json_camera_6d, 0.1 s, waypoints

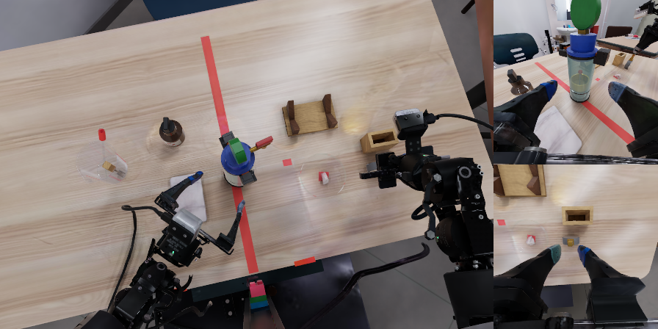R 270 -5 714, -5 -13 99, 99 -16 3, 28. L -48 45 690, 56 -79 24, 83 55 -11, 88. Camera 779, 1 -21 -98
{"right": {"position": [0.270, -0.005, 0.714], "rotation": [-0.155, -0.979, -0.134, 0.987, -0.160, 0.034], "gripper": 0.028}, "left": {"position": [-0.048, 0.045, 0.690], "rotation": [0.046, -0.258, -0.965, 0.827, 0.551, -0.108], "gripper": 0.088}}

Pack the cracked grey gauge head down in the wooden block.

{"right": {"position": [0.269, -0.003, 0.720], "rotation": [-0.155, -0.977, -0.143, 0.986, -0.163, 0.043], "gripper": 0.028}, "left": {"position": [-0.048, 0.045, 0.690], "rotation": [0.049, -0.255, -0.966, 0.822, 0.560, -0.107], "gripper": 0.088}}
